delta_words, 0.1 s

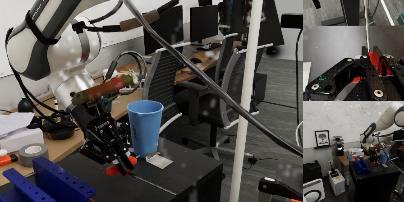R -54 365 598, 56 72 -40, -65 9 -75, 15. Camera 674, 0 34 94, 100 0 0

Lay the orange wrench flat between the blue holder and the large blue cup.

R left 6 down 26 away 13 cw 1 tipright 3 close 15
